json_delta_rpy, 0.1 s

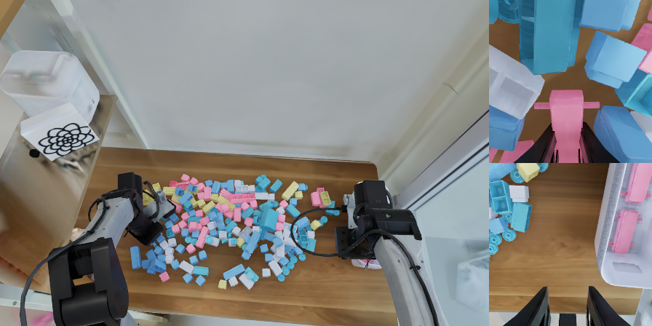R 254 -233 146, 8 0 -100, 0 -100 0, 29. L 316 298 15, -1 -1 -100, -60 -80 1, 18. Camera 66 5 924, 47 2 -88, 2 -100 -2

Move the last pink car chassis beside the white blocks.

{"left": {"position": {"x": 1.9, "y": 0.3, "z": 10.5}, "rotation": {"roll": 0.1, "pitch": -0.2, "yaw": 0.0}, "grip": 0.07}}
